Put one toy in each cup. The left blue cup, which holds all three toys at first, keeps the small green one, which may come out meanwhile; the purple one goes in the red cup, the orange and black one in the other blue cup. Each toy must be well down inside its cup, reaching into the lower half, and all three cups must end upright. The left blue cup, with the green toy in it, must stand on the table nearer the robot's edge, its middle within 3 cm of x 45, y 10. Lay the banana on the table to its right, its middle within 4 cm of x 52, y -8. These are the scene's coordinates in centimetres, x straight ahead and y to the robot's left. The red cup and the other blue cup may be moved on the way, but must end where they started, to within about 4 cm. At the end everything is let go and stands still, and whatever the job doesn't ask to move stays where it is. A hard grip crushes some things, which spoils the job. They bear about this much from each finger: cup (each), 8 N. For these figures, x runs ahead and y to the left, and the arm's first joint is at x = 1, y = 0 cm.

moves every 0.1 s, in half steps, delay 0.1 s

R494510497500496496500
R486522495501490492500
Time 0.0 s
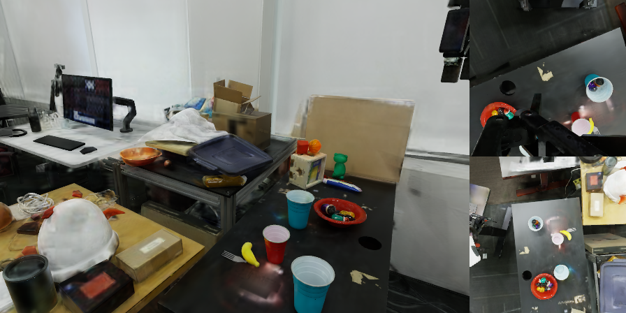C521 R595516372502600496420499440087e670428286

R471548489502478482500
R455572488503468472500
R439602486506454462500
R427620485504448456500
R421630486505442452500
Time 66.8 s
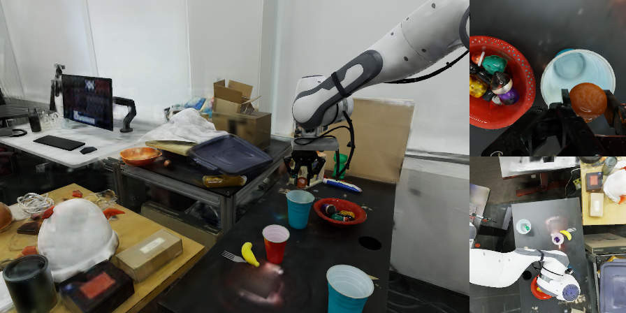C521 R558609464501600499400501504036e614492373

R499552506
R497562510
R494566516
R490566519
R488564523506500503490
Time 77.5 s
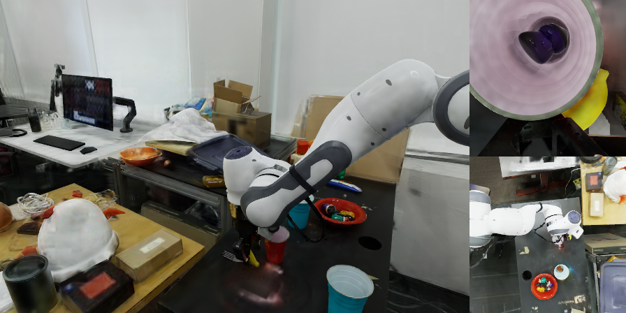C521 R514645419513598513450517415059e591520353

R492512503
R489510505
R485500511
R483494512504502504500
R485494513503502506500
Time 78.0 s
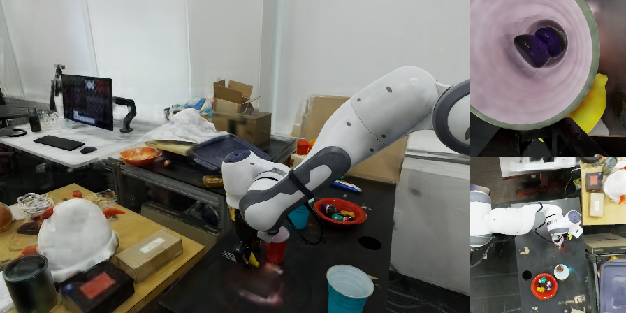C521 R514648418515598512451518415059e591523352

R489494511
R489494511
R489494511
R489494511
R491494509
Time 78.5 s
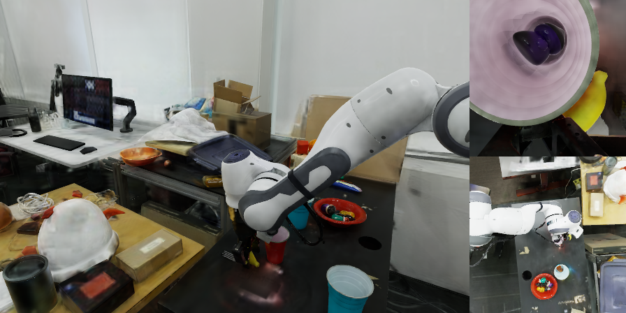C521 R513648418513598513450518415059e591524352

R495494508
R497494508
R499494506
R500494504
R500494502
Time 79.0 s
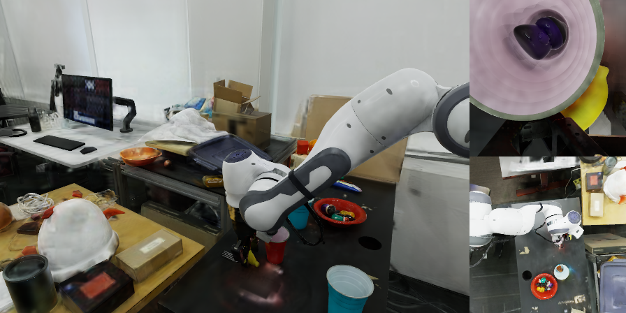C521 R513648419512598513450518415059e591524352

R500496500
R500496498
R500496498
R500496498
R500496500
R502496500
R502496500
R502496500
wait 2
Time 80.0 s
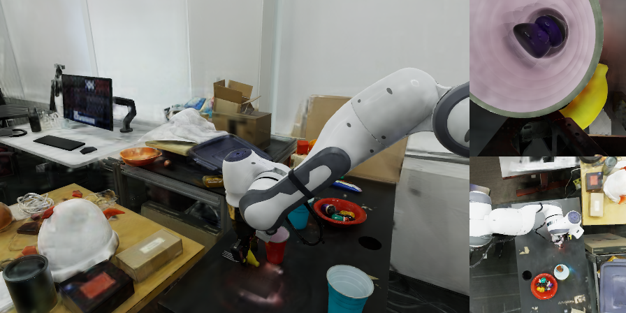C521 R512647419511598513449517416059e591524352

hold
R504500498
R504500498
R504500498
R504500498
R504500498498500498460
R504500498498500498460
R502500498498500498460
R500500500500500500460
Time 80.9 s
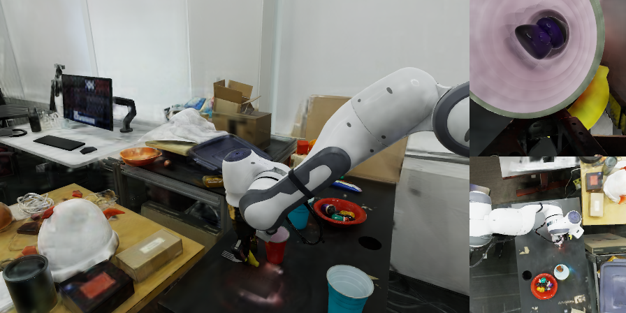C521 R513647419512598513449518416036e591523352

R498500500500500500465
R500500502500500500474
R500500500500500500476
R498500502500500500476
R498500502500500500477
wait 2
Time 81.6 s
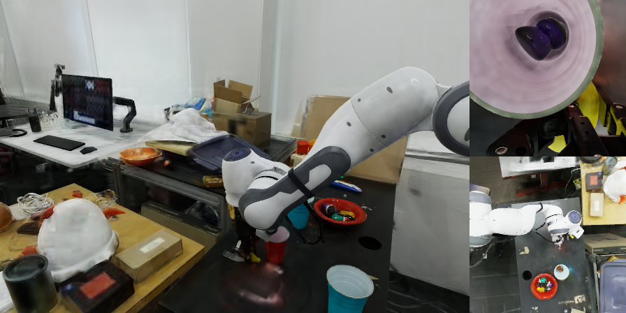C521 R513647419513598513449518416024e591523352

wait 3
R498504500
R498504498
R498506498
R498506498
R498504500
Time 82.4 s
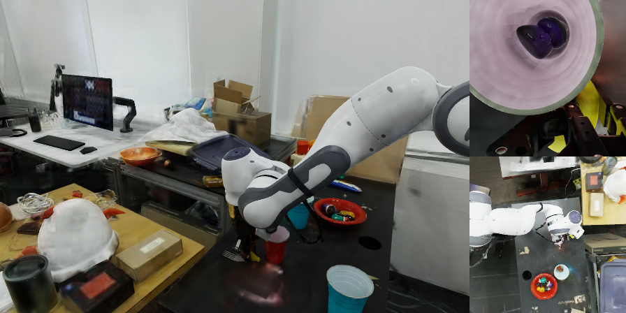C521 R513647419513598513449518416024e591524352

hold
hold
hold
hold
hold
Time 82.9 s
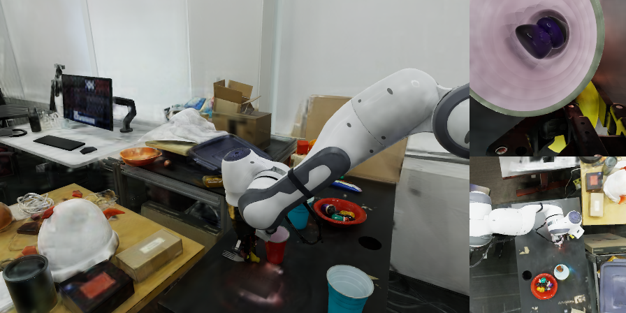C521 R513647419513598513449518416024e591524352

hold
R498496498
R494490497
R486474495
R481458492
R473426485
R472398481
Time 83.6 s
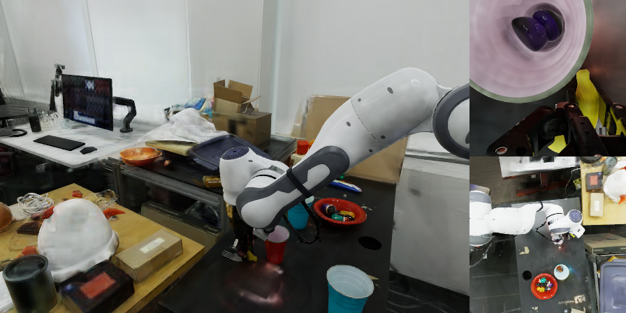C521 R509644419511598514449518415024e590521352

R480366480
R492346475
R529338475497502494490
R559338474497504494490
R609364471497504494490
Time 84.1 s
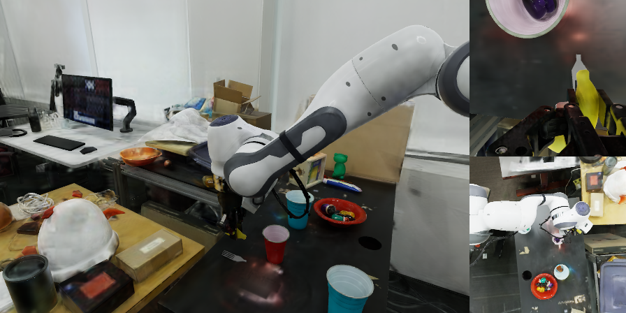C521 R502620418509598515451518415024e590504352

R650390468497506494490
R682432464496506496490
R709470454497504494490
R721506443497504494490
R719522441
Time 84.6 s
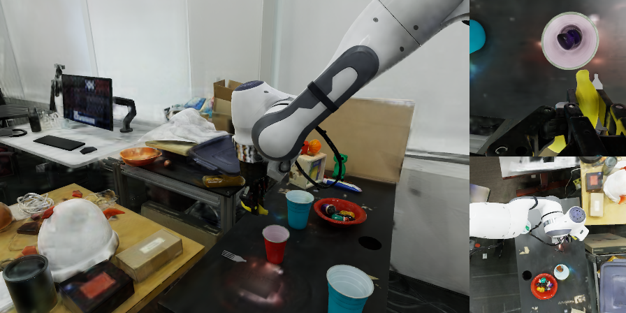C521 R524608419512598513451517415024e597479355

R704526448
R694522453e556408485
R683526458e547426489
R675530459
R665538460
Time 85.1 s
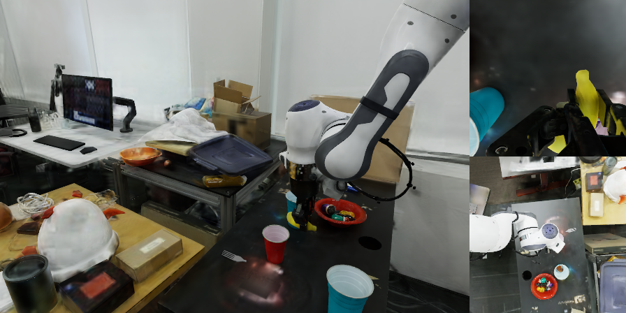C521 R556619415514598513450518415024e605468357

R659546461
R642552466
R628558468502504504490
R597558471499504506490
R575558475499504506490
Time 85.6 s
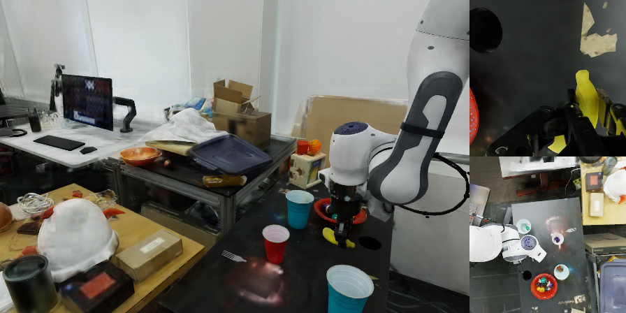C521 R581631412514598513451519415024e608470360

R546546478499504506490
R530534483502504504490
R515516487502504504490
R509502493502504504490
R502494496504504504490
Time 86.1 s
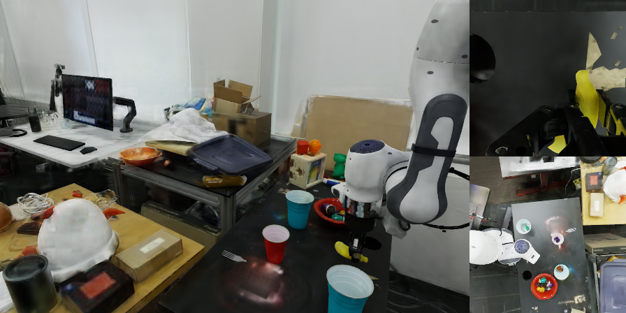C521 R587639410514598512451517414024e607475362

R502490496504504504490
R504492496504504504490
R505492494
R507492493
R507494489
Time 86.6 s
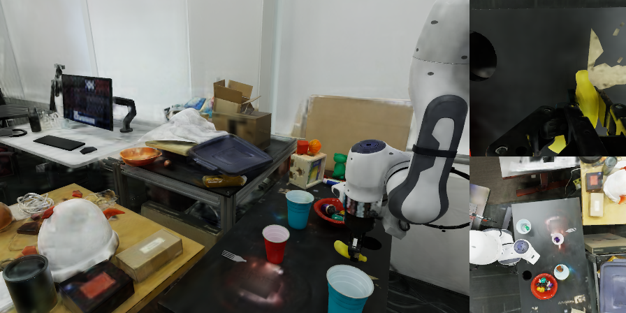C521 R587638411512598513450518415024e607475362

R505494488
R503494492
R502492496
R500492500
R502492500
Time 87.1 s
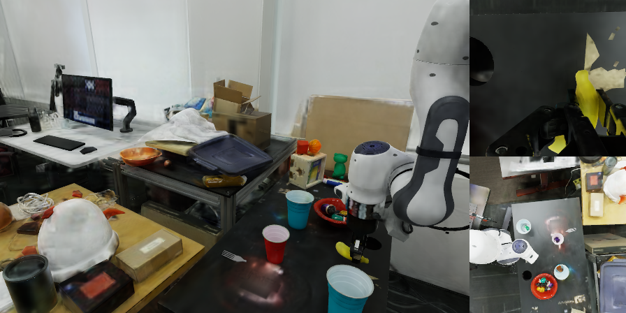C521 R587638409512598513449518416024e606475362

R500494500
R502496500
hold
hold
hold
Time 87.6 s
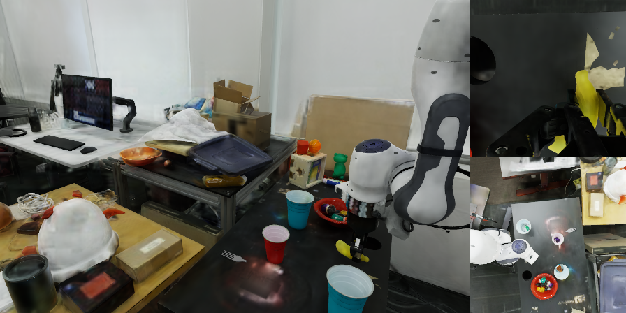C521 R587638409512598513449517416024e606475362

hold
R500508500
R500516502
R500530502
R500544502
R500554502
R495560506
R491554511
R489546513
R486536515
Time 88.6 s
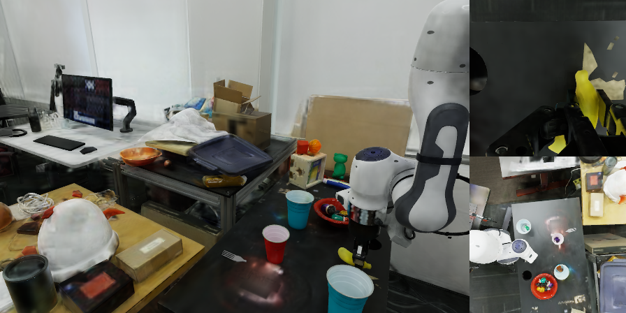C521 R589643408513598512450517415024e605478363

R486528515
R486522515
R489520513
R489520511
R491520509
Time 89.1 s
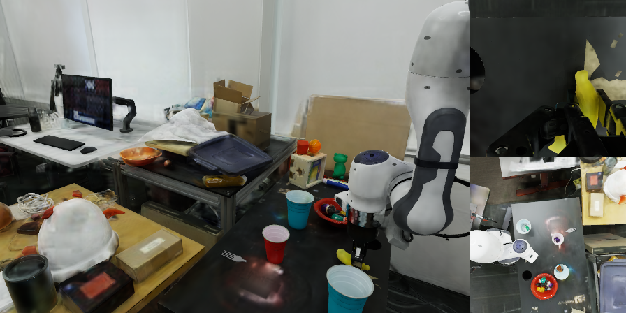C521 R588644409512598513450517415024e605480363

R493516505
R496510504
hold
hold
R502494500
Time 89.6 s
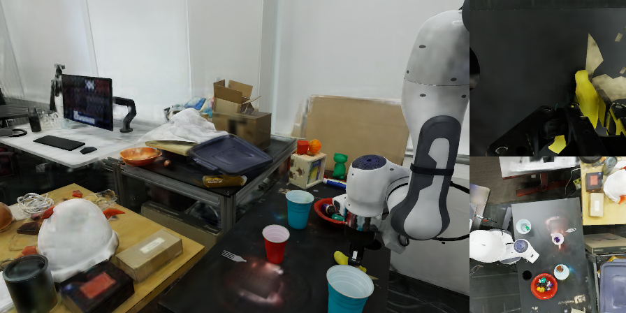C521 R587647410512598514450518415024e604483363

R502496498
R502496496
R502496496
R502496496
R502496496
R502496496
R502496496
R502496496498500500525
R502496496498500500525
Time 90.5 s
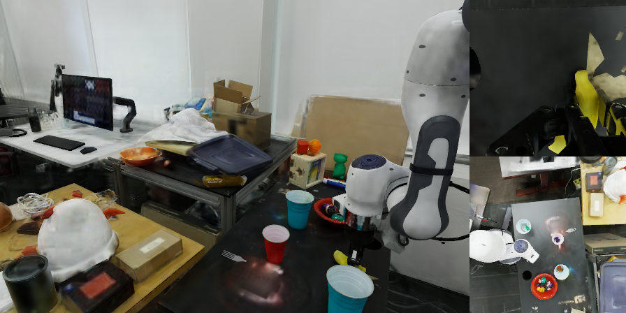C521 R587647410512598514449518416024e604483363

R502496496498500500525
R502496496498500500516
R502496498498500500507
R500496498
R500496498
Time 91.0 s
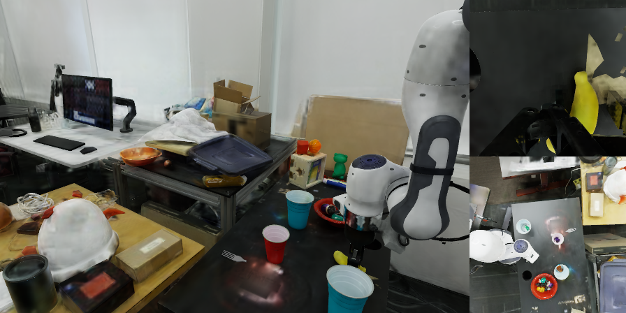C521 R587647410512598513449518416048e604483363

hold
hold
hold
hold
hold
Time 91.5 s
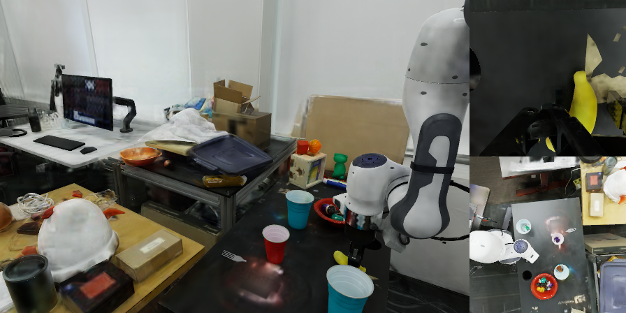C521 R587646409512599513449517416048e604482364

R500496500
R498492500
R496480498
R496470498
R495448493
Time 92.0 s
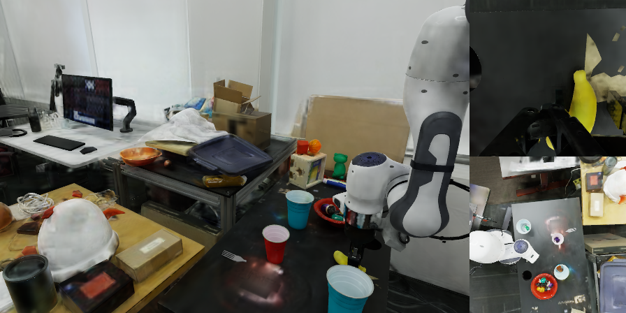C521 R587645409512599513449517416048e605479363

R495428491
R495408489
R495394487
R497398486
R499408486
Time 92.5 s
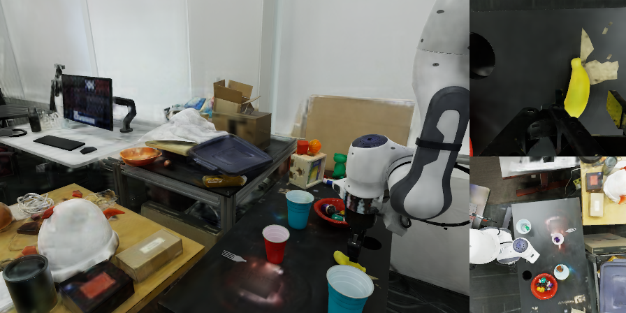C521 R585631409512598513449517416048e608469360

R503432488
R503452490
R503474492
R502490496
hold
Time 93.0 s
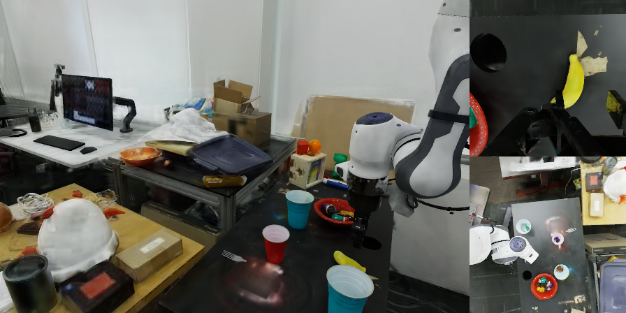C521 R585621407512598513450517415048e612460356

hold
hold
R498500504
R498500504
R498500504
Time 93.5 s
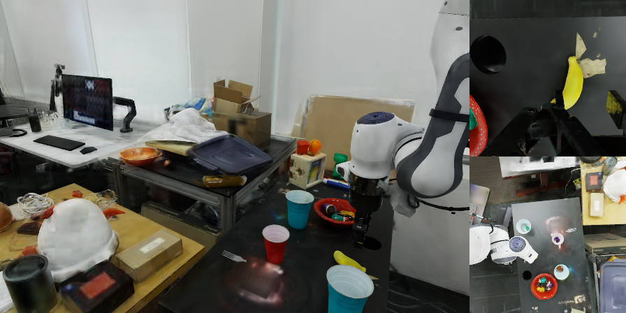C521 R585621407512598512449517415048e613460356

R498500504
R498500504
R498500504
R498500504
R498500504
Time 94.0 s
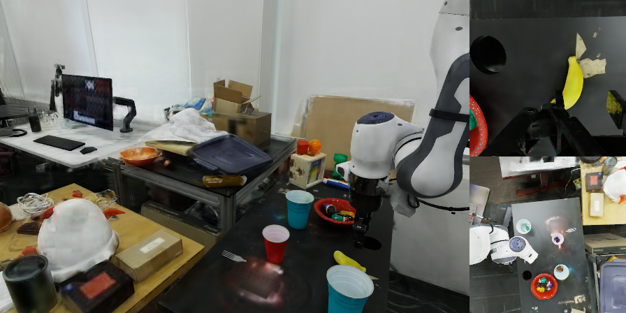C521 R585621407512598512449517415048e613460356

R498500504
R498500504
R498502504
R498502502
hold
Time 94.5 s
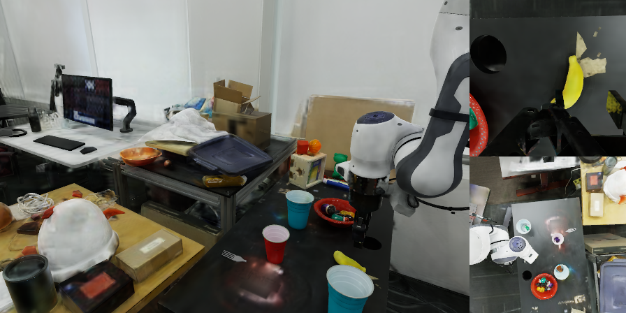C521 R585621407512598512449517416048e613460356

done
